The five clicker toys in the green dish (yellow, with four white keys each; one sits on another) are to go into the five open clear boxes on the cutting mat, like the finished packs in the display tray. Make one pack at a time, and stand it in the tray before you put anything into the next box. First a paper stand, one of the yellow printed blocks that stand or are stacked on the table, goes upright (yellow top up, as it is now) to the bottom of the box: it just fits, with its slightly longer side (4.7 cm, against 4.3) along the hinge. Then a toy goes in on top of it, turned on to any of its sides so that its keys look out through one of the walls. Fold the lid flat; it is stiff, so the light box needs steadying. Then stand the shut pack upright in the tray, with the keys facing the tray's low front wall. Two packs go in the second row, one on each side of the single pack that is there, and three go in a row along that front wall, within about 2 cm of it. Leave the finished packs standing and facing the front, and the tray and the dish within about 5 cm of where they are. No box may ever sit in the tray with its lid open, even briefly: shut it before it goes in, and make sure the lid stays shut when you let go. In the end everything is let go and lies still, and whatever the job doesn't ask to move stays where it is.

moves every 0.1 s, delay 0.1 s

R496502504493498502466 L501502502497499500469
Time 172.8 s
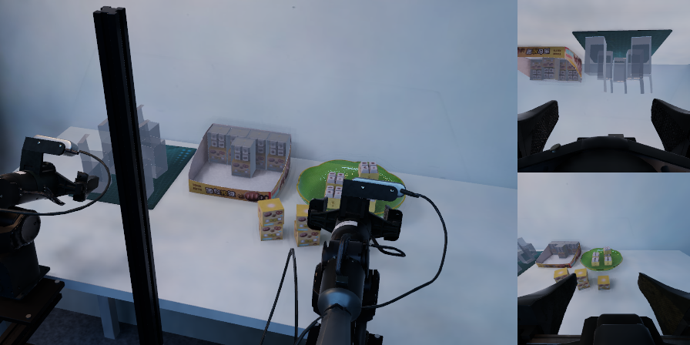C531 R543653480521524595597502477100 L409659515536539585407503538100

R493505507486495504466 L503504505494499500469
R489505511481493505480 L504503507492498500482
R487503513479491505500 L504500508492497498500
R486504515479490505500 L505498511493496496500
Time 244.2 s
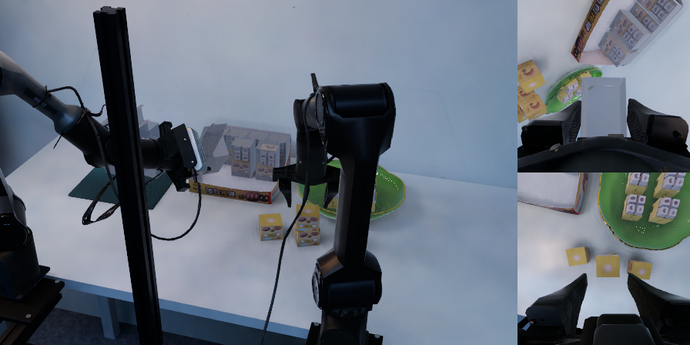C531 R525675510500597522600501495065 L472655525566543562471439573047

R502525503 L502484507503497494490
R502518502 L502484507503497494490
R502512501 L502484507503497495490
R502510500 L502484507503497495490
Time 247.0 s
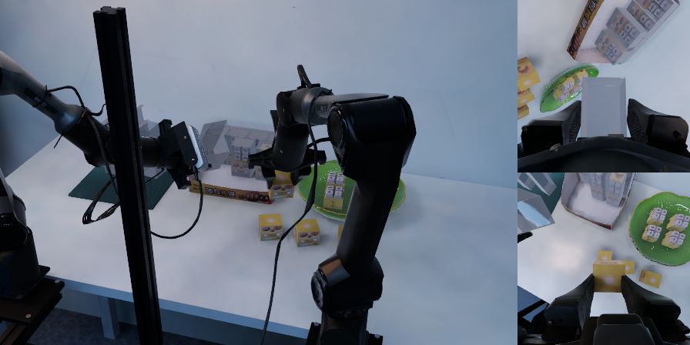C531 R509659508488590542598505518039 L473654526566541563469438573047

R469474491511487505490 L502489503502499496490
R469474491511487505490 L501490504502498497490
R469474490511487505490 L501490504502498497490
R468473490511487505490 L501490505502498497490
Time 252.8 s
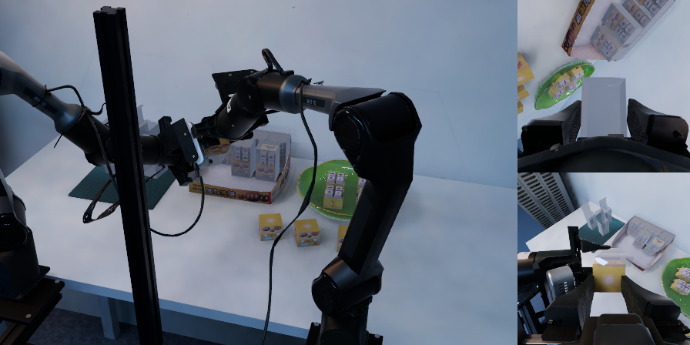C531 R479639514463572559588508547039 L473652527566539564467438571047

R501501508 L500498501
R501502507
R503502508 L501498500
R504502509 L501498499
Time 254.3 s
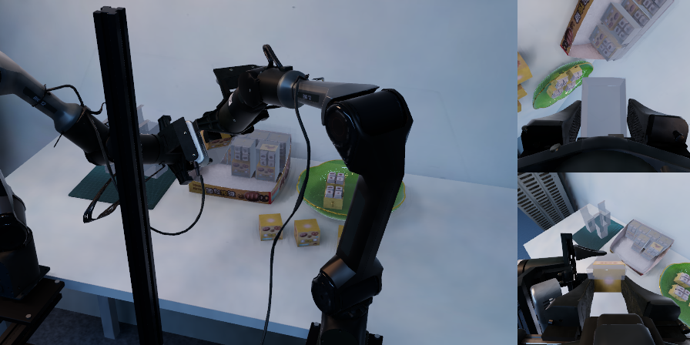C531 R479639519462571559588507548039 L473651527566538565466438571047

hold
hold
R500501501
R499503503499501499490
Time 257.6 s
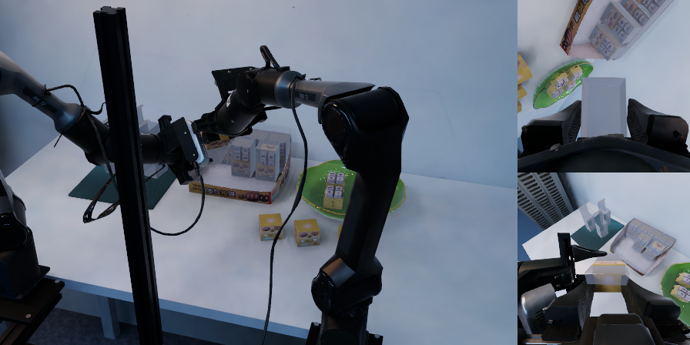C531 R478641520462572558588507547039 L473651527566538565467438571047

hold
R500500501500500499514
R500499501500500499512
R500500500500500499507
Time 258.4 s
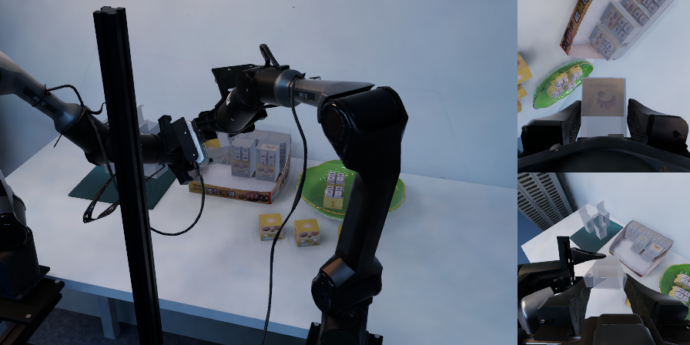C531 R479640521463571560588507547050 L473651527566538565467438571047

R506504486
R513506476498500499511
R518507467498500499511
R523512472497503498506
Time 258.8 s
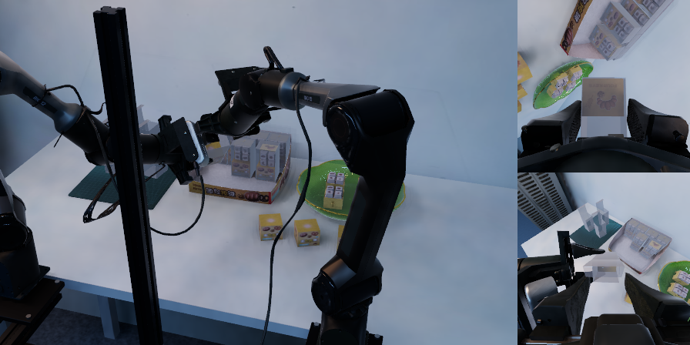C531 R481640518463571560588507546058 L473651527566538565467438571047

R527516479495505497500
R531522494493508495500
R534525504491510495500
R535527511491512495500
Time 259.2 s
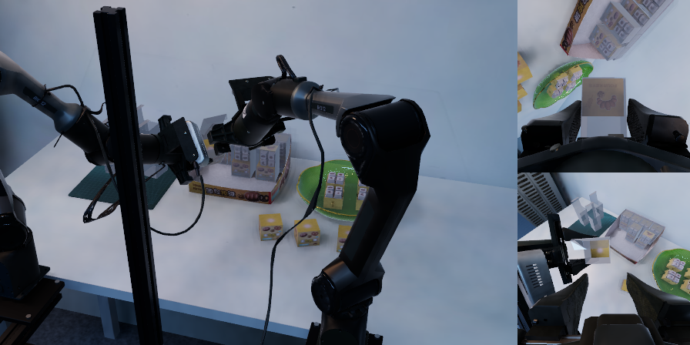C531 R489643513468574559591507541061 L473651527566538565467438571047

R535530514489512494500
R534530515489512495500
R534527516489512495500
R533525517490511496500 L501504498495499495490
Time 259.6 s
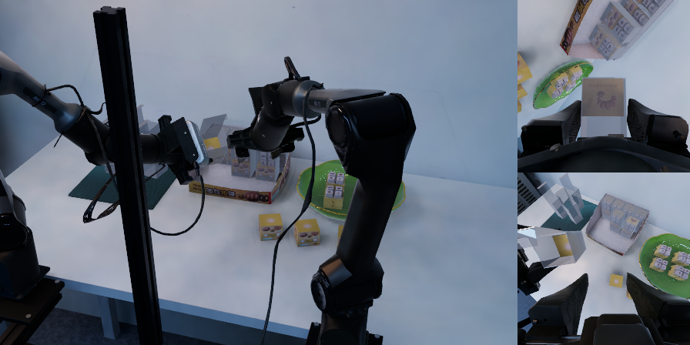C531 R500651519480581556596505527061 L473651527566538565467438571047

R533524517491511497500 L503507496490499490490
R533525517491511497500 L505511495485499486490
R532524516491511498500 L504514495483499485490
R532524516490511498500 L504515496482498485490
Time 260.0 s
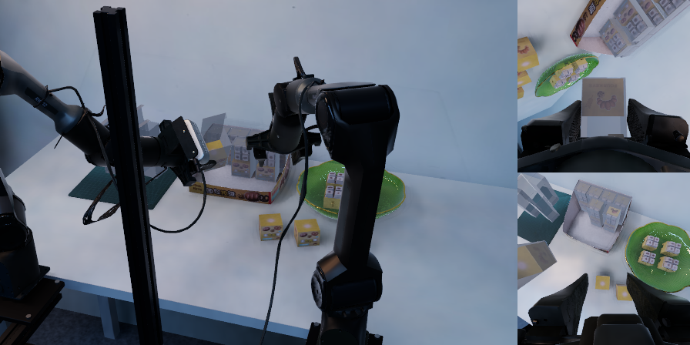C531 R511658526490586551599503514061 L475653525570538560461450577047

R532524516490510498500 L503514496481498486490
R532524516491510499500 L503513496480498486490
R532524515491510499500 L503513496480498487490
R531524515492509500500 L503513496479498487490
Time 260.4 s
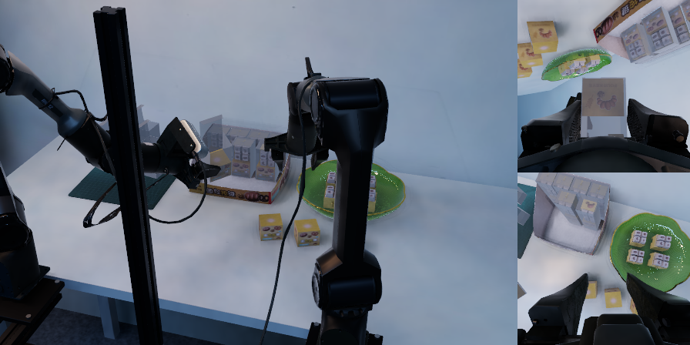C531 R522666533498590544600502502061 L477656523575539553453475585047

R531524515492509500500 L503513496479498488490
R530523515493509500500 L503513496479498489490
R527521513493508500500 L502512496480498490490
R519516508494506501500 L501510498485498493490
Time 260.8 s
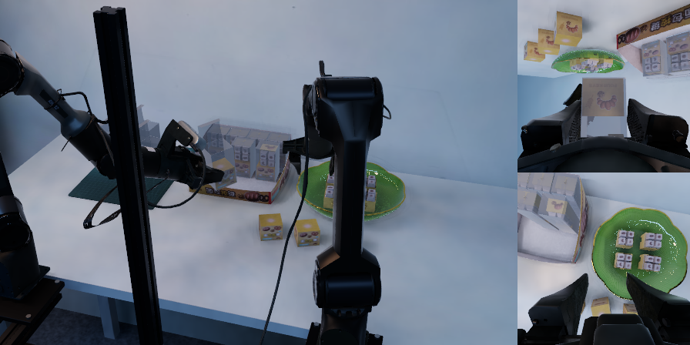C531 R532673540503592539600501491061 L479660521579540545450501587047

R515513505495505501500 L501510498484498493490
R513511503496504501500 L501511498482498493490
R509509501497503501500 L500508499486498494490
R508508500497503501500 L501507498486498494490
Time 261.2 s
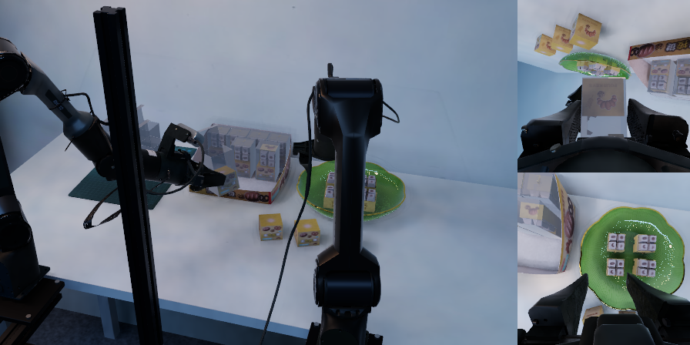C531 R538677544505593536599500486061 L479662519582542539449521584047

R507508501497502501500 L502507499487498495490
R507507501497502501500 L501507499486498495490
R505506499497502501500 L501505500491499496490
R504505498497502501500 L501503501492499496490
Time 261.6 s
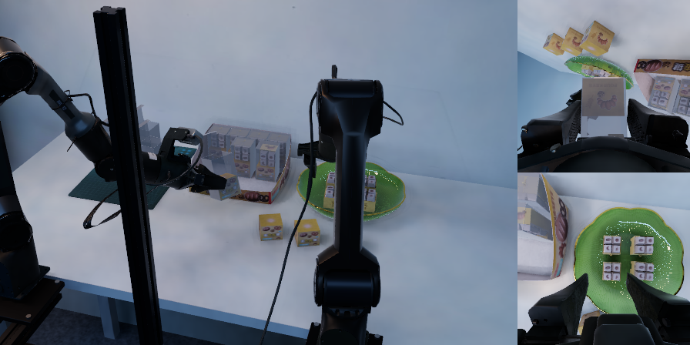C531 R540679546506593535599500484061 L480665518583544534449535579047

R504506498497502501500 L502502502492499496490
R505506498497502502500 L502503502491498497490
R506507498496502502500 L502503501491499497490
R504505498497502501500 L501503501493499497490
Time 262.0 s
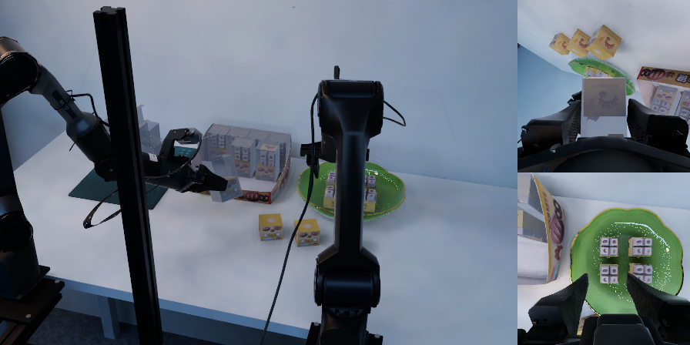C531 R542680547506594534598500482061 L481666517584544531450544575047

R502504496497501501500 L500502503496498498490
R500503495 L500501503
R500502495 L500500503
R499502495 L500500503
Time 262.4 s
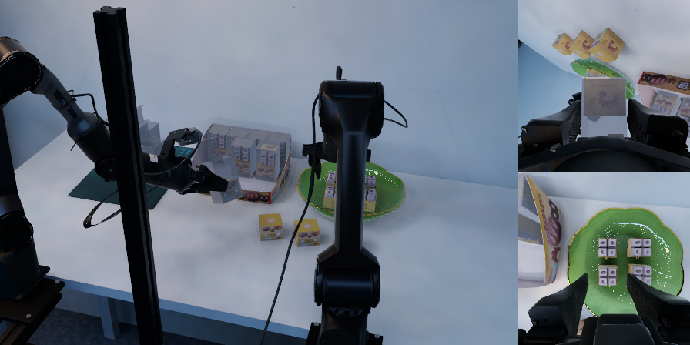C531 R543681548506594534598501481061 L481666517585545529450547573047

R499502495 L500500503
R499503495 L500500504
R499503495 L500500504
R499503494 L500500504
R499502494 L500500503
R499502495 L500500503
R499502495 L500499503
R499502495 L500499503
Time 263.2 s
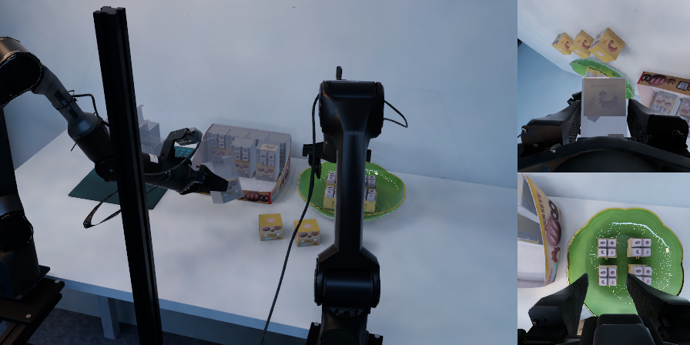C531 R543681548506594534598501481061 L481666517585545529450548572047

R499502494 L500500503
R499502494 L500500503
R499502495 L500499503
R499502496 L500499503
R499502496 L500499503
R499502496 L500499503
R499502496 L500499503
R499502496 L500499503
R499501496 L500499503
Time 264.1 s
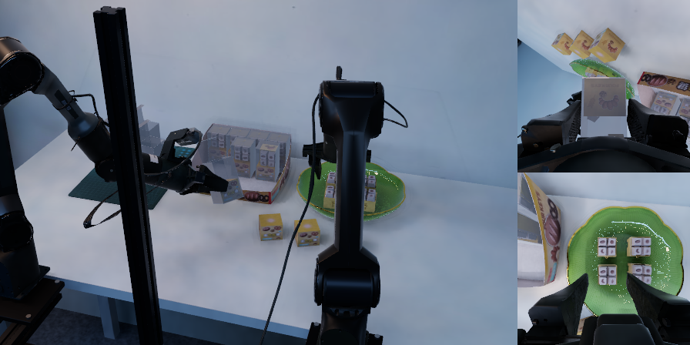C531 R543681547506594533598500481061 L481666517585545529450548572047

R500501497 L500499503
R500501498 L500499502
L499500502
hold
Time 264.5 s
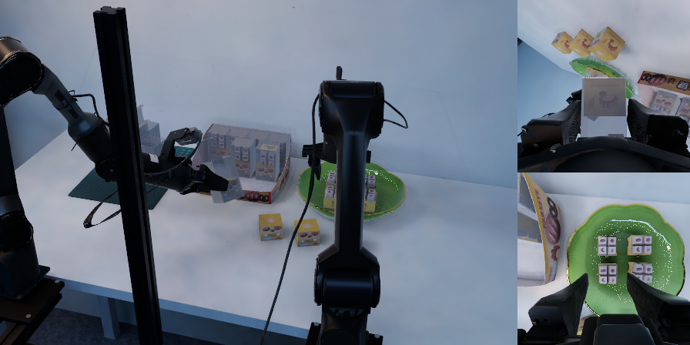C531 R543681547506595532598501480061 L481666517585544530450548572047

hold
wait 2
R501511502
R502522505499500499500
R503530509
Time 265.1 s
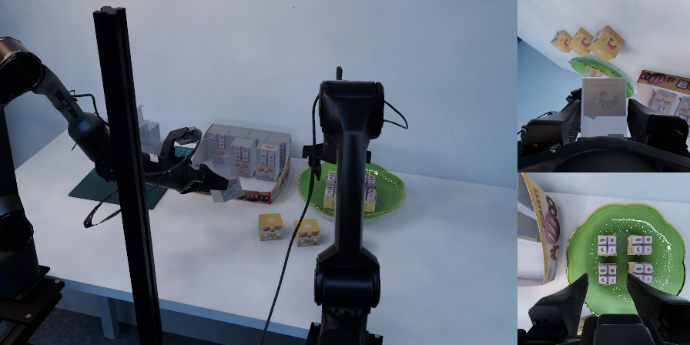C531 R543682547506595531598501481061 L481666518585544530450548572047

R503531511
R503522511
R503513511503500499500
R503506510503500499500
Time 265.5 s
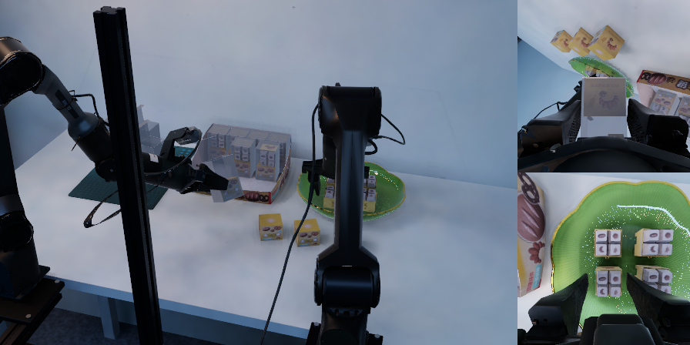C531 R543693548505596529598500481061 L481666518585544530450548572047

R503503509503500499500
R502501508503500499500
R502498508503500499500
R502497507503500499493
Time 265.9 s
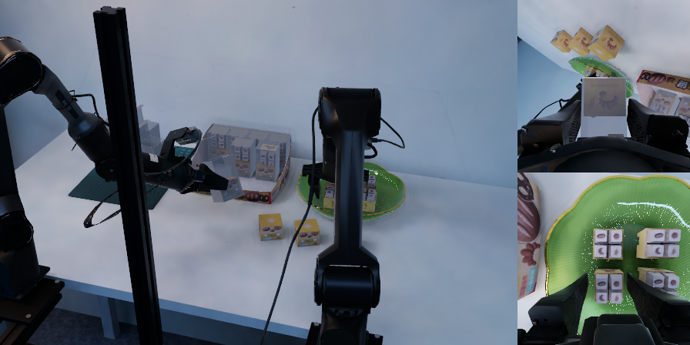C531 R543695548505596529598500481061 L481666518585544530450548572047

R502497507503500499493
R502497507503500499486
R502497507503500499486
R502497506503500499486
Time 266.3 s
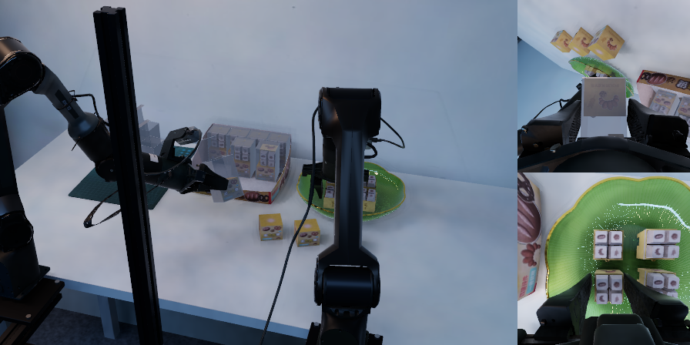C531 R543695548505596529598500481046 L481666518585544530450548572047

R502497506503500499486
R502498505502500499486
R501498504501501499493
R501498504501501499493
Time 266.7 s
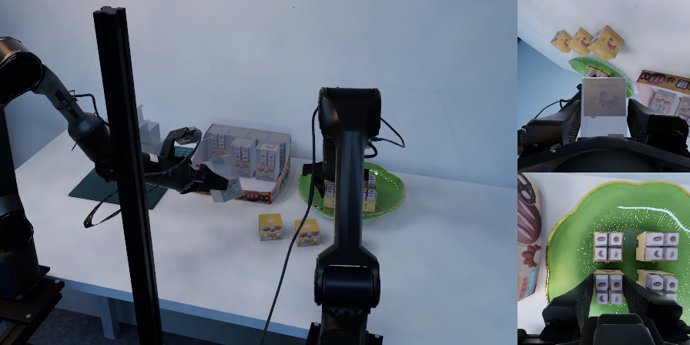C531 R544694549506595530598500482042 L481666518585544530450548572047

R501485504501500500493
R500472502
R497461499502499500490
R494453497504499499490
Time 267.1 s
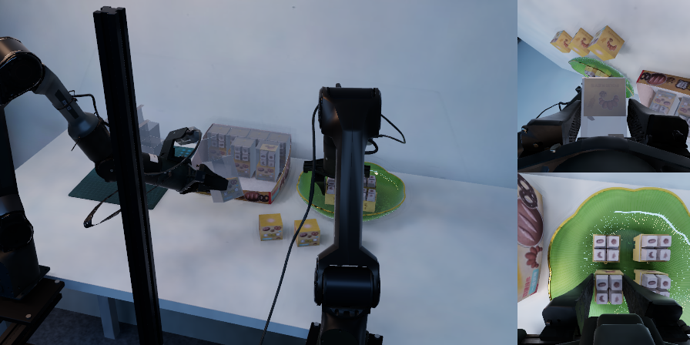C531 R544691549506595530598499481042 L481666518585544530450548572047

R485456491507496499490
R477463486510494499490
R470470480512491499490
R468474480514490499490
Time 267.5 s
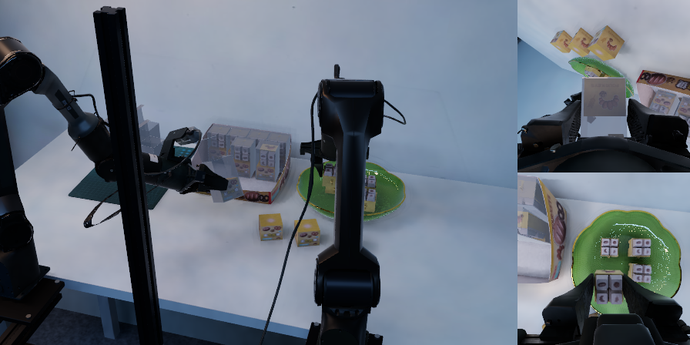C531 R540678546506593537599500485042 L481666518585544530450548572047

R468474481515490500490
R468474482516490500490
R468473482517489501490
R468473482518489501490
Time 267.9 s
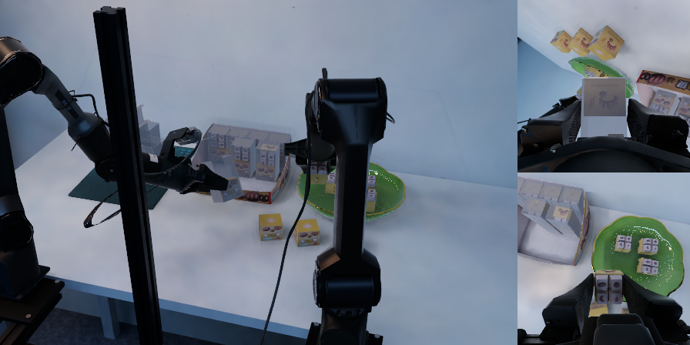C531 R530670538501586551600501496042 L481666518585544530450548572047

R467473481519489502490
R466474481519488503490
R466474481519488504490
R465474481519487504490
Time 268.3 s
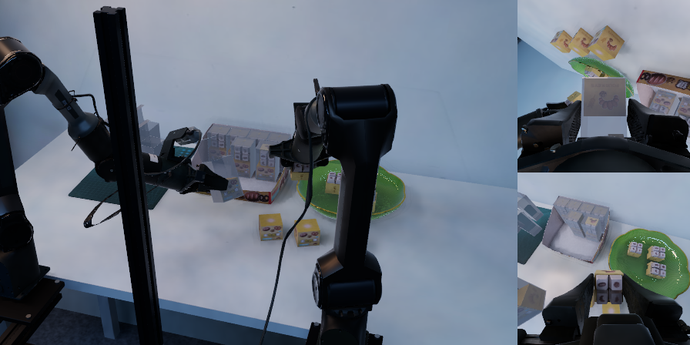C531 R520663531492575565600503509042 L481666518585544530450548572047

R464474480519487505490
R464475479519487506490
R464475479519486507490
R464476478519486508490
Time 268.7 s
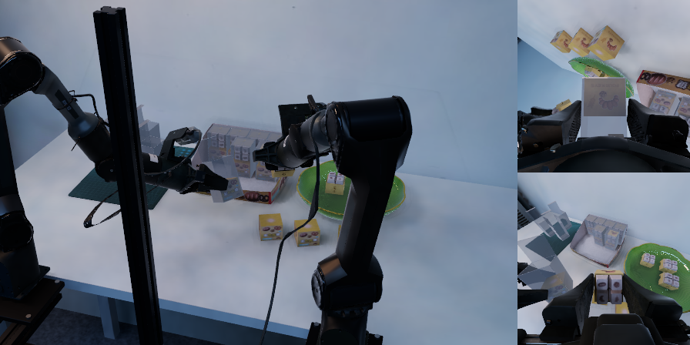C531 R510656524479561577597504523042 L481666518585544530450548572047

R463476478519485509490
R463476478518485509490
R473481485513489507490
R476483486511491506490
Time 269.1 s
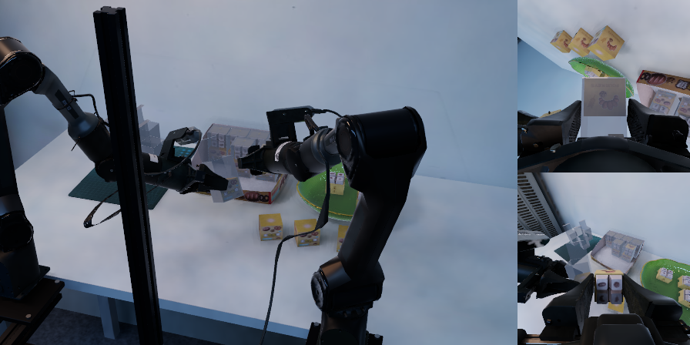C531 R499650518463544582592506538042 L481666518585544530450548572047

R477485486510491506490
R478486486509491506490
R482487489508493506490
R484491495506495505490
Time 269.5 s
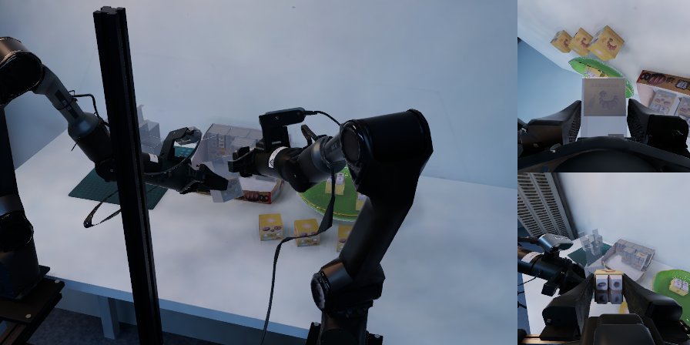C531 R493646514454534582588507547042 L481666518585544530450548572047

R486495499505496504490
R488498502504497503490
R489501503503497502490
R489502503502498502490
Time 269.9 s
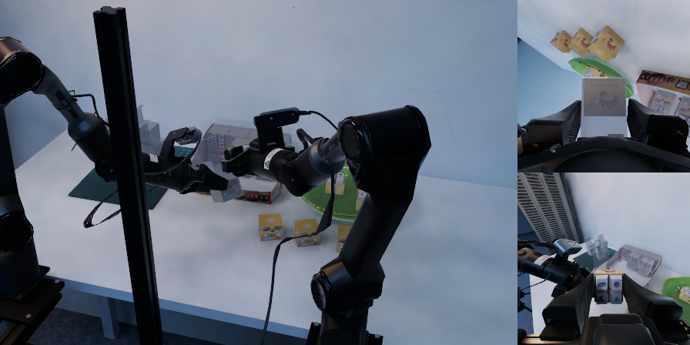C531 R489645514450529581586507551042 L481666518585544530450548572047

R489502503502498502490
R490500503503498502490
R493498502503498502490
R495496501
